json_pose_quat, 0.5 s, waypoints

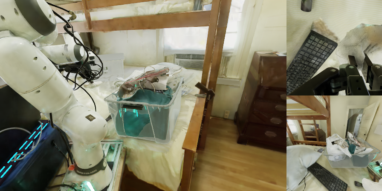R 512 160 302, 31 -1 -95, 22 97 6, 9. Camera -405 -271 657, 89 7 -46, 5 -100 -6
{"arm": {"position": [0.512, 0.160, 0.302], "rotation": [0.158, 0.114, 0.981, 0.014], "gripper": 0.009}}

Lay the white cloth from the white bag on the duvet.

{"arm": {"position": [0.518, 0.181, 0.122], "rotation": [0.169, 0.121, 0.978, 0.015], "gripper": 0.000}}
